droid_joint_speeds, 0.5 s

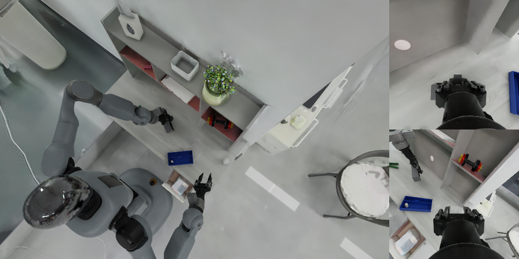R joints -106 44 61 134 12 -36 -34, 400 -318 247, 76 25 -60, 55 -74 38, 45. L joints -28 -57 106 -95 -120 11 -25, 559 94 80, 46 -23 -85, -48 -88 -2, 28. Camera 288 -314 1611, 20 15 -97, 62 -79 0

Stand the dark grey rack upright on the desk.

[2.16, -0.68, -1.79, -0.51, -0.45, 0.26, -0.51, 0.57, 0.72, 0.53, 0.23, -0.40, 1.83, -1.62, -0.69, 1.00]
